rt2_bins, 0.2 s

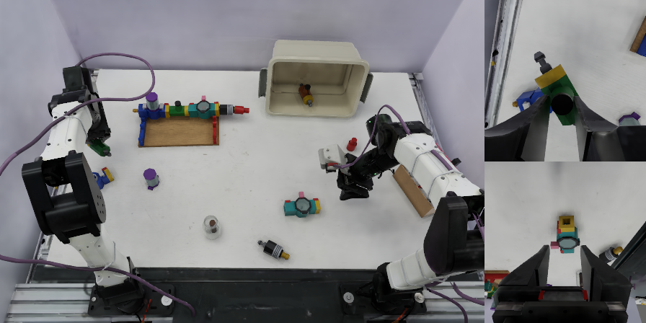R 249 -216 117, -1 57 -82, -100 -2 0, 42. L 395 431 135, 43 27 -86, 37 -92 -11, 23. Camera -184 49 954, 52 -1 -85, -1 -100 1

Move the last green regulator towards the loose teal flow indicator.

0 128 128 128 128 128 128 141 122 112 133 127 135 100 255
